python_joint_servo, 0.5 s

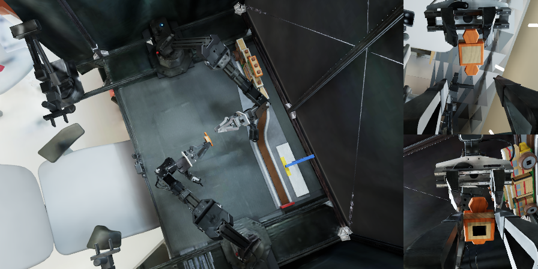R joints 29 31 4 -77 104 -123, -6 -27 188, 98 18 -3, -8 31 -95, 30. L joints 33 42 -14 -80 109 10, 55 9 191, -98 -18 2, 8 -31 95, 47. Camera -107 -197 1349, 8 18 -98, 93 -37 1
right.servo_j([0.501, 0.548, 0.066, -1.345, 1.818, -2.152])
right.gripper.move(0.030)
left.servo_j([0.578, 0.734, -0.238, -1.404, 1.903, 0.178])
left.gripper.move(0.047)

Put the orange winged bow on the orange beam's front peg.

right.servo_j([0.501, 0.548, 0.065, -1.346, 1.818, -2.154])
right.gripper.move(0.000)
left.servo_j([0.573, 0.724, -0.227, -1.411, 1.906, 0.185])
